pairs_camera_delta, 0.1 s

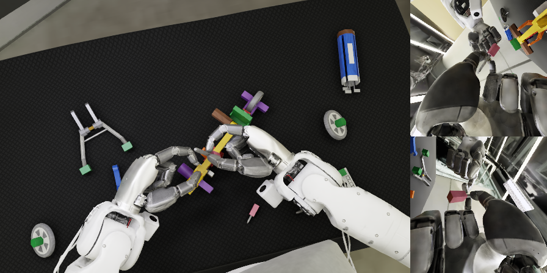R 7 32 770, -98 19 -9, 21 85 -49, 4, tips -37 -91 190, -36 -101 191, -20 -77 100, 0 -78 94, 18 -84 82. L -18 60 779, 94 -17 29, -26 -92 30, 16, tips -41 83 192, -40 107 191, -22 77 101, -3 78 96, 16 84 85. Camera 940, 0 -26 -97

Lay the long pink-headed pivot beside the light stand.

R: position x=+0 y=+0 z=+0 grip=-4 thumb thumb_x=+0 thumb_y=+0 thumb_z=+0 index index_x=+0 index_y=+0 index_z=+0 ring ring_x=+0 ring_y=+0 ring_z=+0 little little_x=+0 little_y=+0 little_z=+0 | L: position x=-9 y=+2 z=+12 rotation rx=-5.1 ry=+8.5 rz=-12.1 grip=+1 thumb thumb_x=+0 thumb_y=+0 thumb_z=+0 index index_x=+0 index_y=+0 index_z=+0 ring ring_x=+0 ring_y=+0 ring_z=+0
